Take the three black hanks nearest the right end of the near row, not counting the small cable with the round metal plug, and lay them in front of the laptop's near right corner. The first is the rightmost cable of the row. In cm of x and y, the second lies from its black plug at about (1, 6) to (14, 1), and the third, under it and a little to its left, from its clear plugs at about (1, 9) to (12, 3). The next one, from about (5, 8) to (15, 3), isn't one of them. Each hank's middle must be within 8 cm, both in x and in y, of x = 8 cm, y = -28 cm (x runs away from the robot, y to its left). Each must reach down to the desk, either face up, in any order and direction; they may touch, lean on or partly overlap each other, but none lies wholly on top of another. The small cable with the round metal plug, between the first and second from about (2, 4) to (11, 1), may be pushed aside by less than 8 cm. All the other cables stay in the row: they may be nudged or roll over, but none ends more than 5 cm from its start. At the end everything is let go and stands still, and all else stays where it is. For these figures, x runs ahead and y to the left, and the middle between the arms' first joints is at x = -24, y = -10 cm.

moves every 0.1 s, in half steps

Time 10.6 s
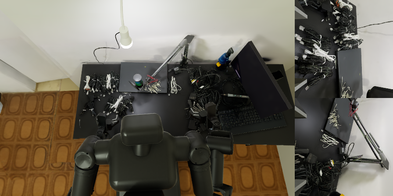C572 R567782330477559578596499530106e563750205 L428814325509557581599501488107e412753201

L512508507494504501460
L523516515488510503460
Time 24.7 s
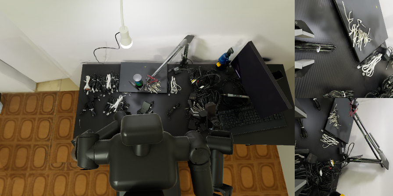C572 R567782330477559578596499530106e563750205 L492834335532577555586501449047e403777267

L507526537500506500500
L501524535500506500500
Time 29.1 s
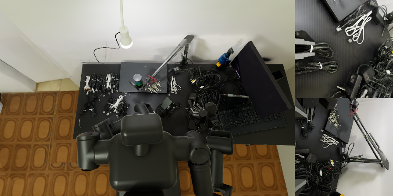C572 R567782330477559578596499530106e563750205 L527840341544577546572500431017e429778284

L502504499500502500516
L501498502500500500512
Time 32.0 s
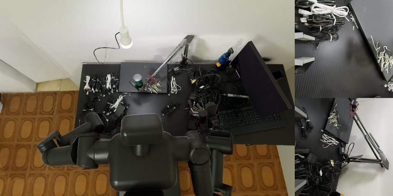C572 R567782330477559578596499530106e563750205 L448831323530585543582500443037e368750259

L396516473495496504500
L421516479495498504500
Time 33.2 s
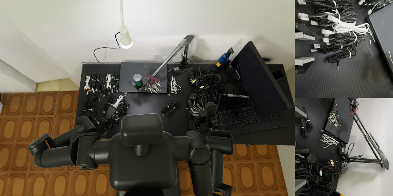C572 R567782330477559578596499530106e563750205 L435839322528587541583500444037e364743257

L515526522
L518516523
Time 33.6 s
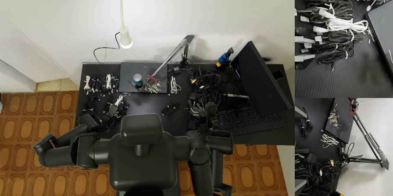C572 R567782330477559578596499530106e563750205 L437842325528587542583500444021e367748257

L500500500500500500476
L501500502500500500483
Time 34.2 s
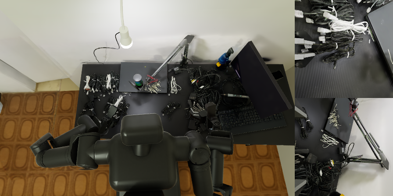C572 R567782330477559578596499530106e563750205 L436838322527587541583500444018e365745257

L505460487
L506464490
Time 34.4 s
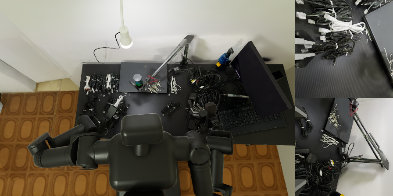C572 R567782330477559578596499530106e563750205 L437835321528587542583500444018e363742257

L505478496
L502492499
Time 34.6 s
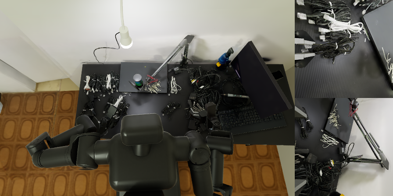C572 R567782330477559578596499530106e563750205 L437833321528587542583500444017e363741257

hold
hold
L521498503500504500490
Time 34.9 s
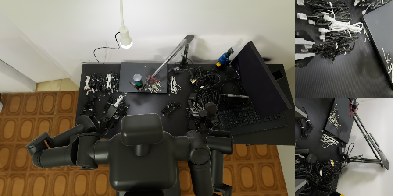C572 R567782330477559578596499530106e563750205 L437833321528587541583500444017e363742257

L542496509
L579492521502508499490
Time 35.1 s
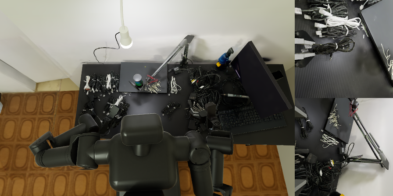C572 R567782330477559578596499530106e563750205 L442833322528587540582501442017e366747258

L604492527502512499490
L624488535503512496490
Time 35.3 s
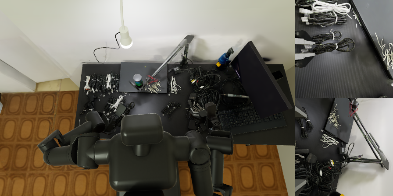C572 R567782330477559578596499530106e563750205 L453832324530587539579501439017e373756262

L627490538501512497490
L631494536501514497490
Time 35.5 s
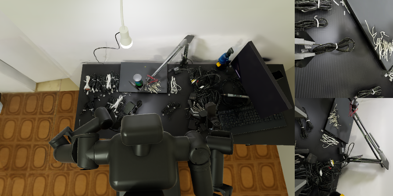C572 R567782330477559578596499530106e563750205 L466832327532587538576500435017e383765267

L631494536502514499490e613572554
L629496537502514499490e617558554
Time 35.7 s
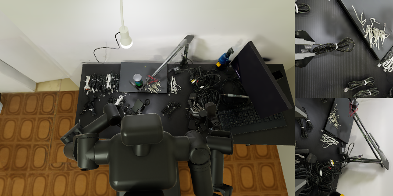C572 R567782330477559578596499530106e563750205 L479832330534587536573501431017e394771273

L631496536501512497490
L623502534500512500490
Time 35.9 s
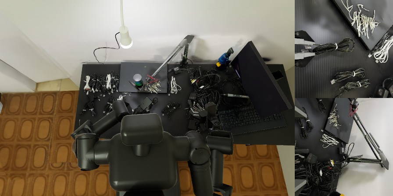C572 R567782330477559578596499530106e563750205 L492832334536587535570500428016e405775278

L617504530500512500490
L581524521502510499490
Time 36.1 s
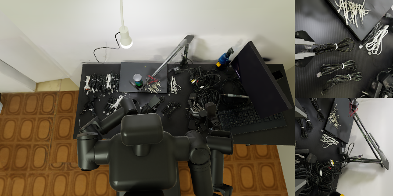C572 R567782330477559578596499530106e563750205 L503833337538586533567500426016e414776283

L550544511
L517550503
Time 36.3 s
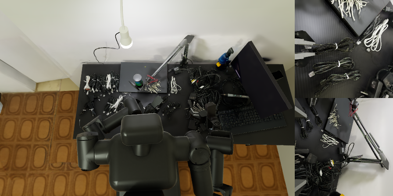C572 R567782330477559578596499530106e563750205 L507838337538586533566500425016e417776285

L509538500
L501520502499500503516
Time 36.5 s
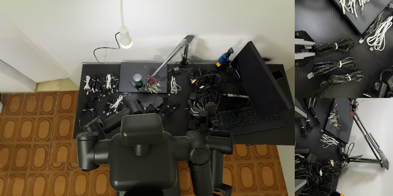C572 R567782330477559578596499530106e563750205 L507841337537587533566500425017e418776285

L500504500499500503516
L503498501500500500512e496494511
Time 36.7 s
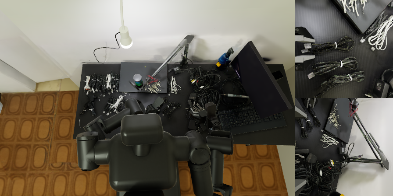C572 R567782330477559578596499530106e563750205 L508841337537587533566500425029e418776286

Le494494510
L497500504
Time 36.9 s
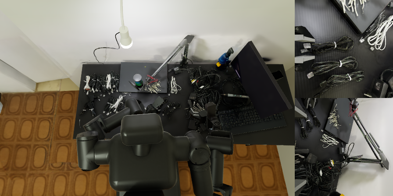C572 R567782330477559578596499530106e563750205 L508841337537587533566500425030e417776287

hold
hold
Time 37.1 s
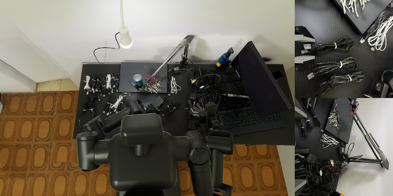C572 R567782330477559578596499530106e563750205 L508841338537587533566500425030e417776287

hold
hold
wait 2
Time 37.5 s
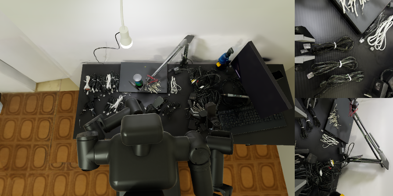C572 R567782330477559578596499530106e563750205 L508841337537587533566500425030e417776287

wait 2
L496482497
L493464495
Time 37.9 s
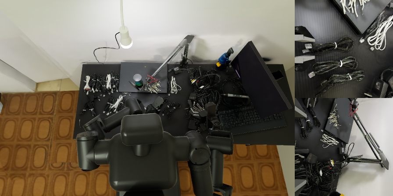C572 R567782330477559578596499530106e563750205 L507839337537587533566501425030e417776287

L488438490502500499510
L481426485501500497510
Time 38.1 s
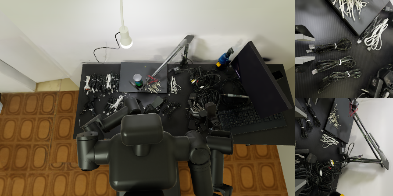C572 R567782330477559578596499530106e563750205 L506832335537587533566501424035e416776286

L484434486501500497516
L483448488500500500512
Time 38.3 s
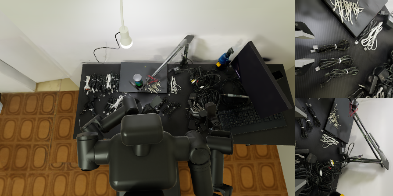C572 R567782330477559578596499530106e563750205 L504826334537587533565501424045e415776285

L491472491499500498507e487494506
L500488500e487492511
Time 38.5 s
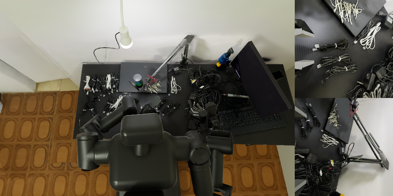C572 R567782330477559578596499530106e563750205 L503824333538587533566500425049e414776285

L496500502
hold
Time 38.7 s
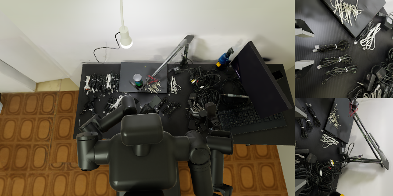C572 R567782330477559578596499530106e563750205 L503824333538587533566500424049e413775285

hold
hold
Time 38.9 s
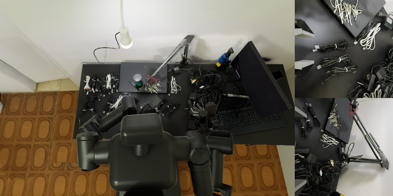C572 R567782330477559578596499530106e563750205 L503824333538587533566500424049e413775285

hold
hold
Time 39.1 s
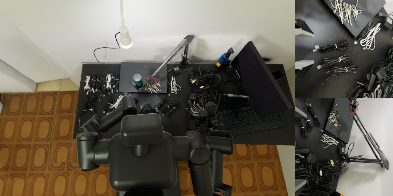C572 R567782330477559578596499530106e563750205 L503824333538587533566500424049e413775285

hold
hold
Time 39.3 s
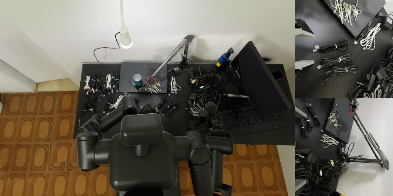C572 R567782330477559578596499530106e563750205 L503824333538587533566500424049e413775285

hold
hold
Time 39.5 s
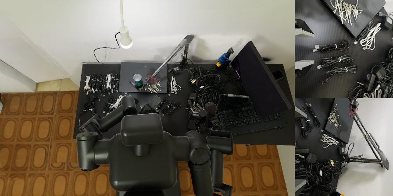C572 R567782330477559578596499530106e563750205 L503824333538587533566500424049e413775285

hold
hold
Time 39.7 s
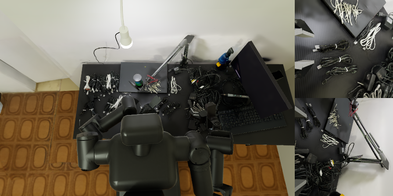C572 R567782330477559578596499530106e563750205 L503824333538587533566500424049e413775285

done
